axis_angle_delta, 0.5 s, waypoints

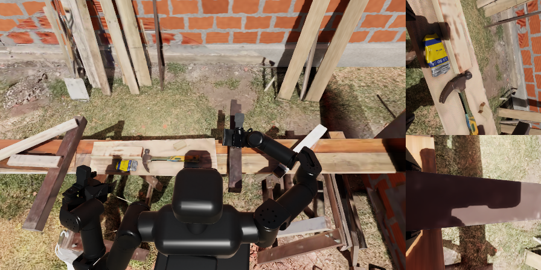R 543 -185 78, 50 -4 -87, -7 -100 0, 64. L 257 442 195, 76 -28 -58, -36 -93 -3, 105. Camera -179 -38 1210, 55 3 -83, 2 -100 -2

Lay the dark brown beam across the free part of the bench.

right position: 1.2 2.7 -0.5; rotation: 0.00 0.01 1.00 4.5; gripper: 2.3
